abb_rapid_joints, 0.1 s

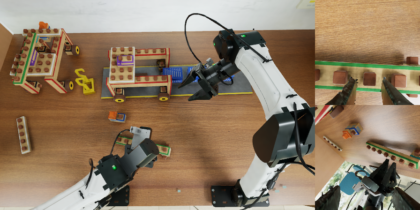R joints 10 114 104 -86 -49 38, 332 -56 205, -21 72 -65, -57 -64 -52, 53. L joints -54 57 25 -29 -13 -41, 168 85 67, 46 -25 -85, -20 -96 18, 27. Camera 60 36 785, 36 1 -93, 0 -100 -1
T_ROB_R: MoveAbsJ [10.2,114.5,103.7,-85.7,-49.1,38.0], vmax, fine, tool0;
T_ROB_R: g_MoveTo 53.2;
T_ROB_L: MoveAbsJ [-54.1,57.1,24.8,-28.7,-12.7,-41.2], vmax, fine, tool0;
T_ROB_L: g_MoveTo 26.6;

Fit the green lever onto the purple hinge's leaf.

T_ROB_R: g_MoveTo 53.4;
T_ROB_L: MoveAbsJ [-53.2,60.3,24.1,-25.0,-12.1,-38.8], vmax, fine, tool0;
T_ROB_L: g_MoveTo 26.3;
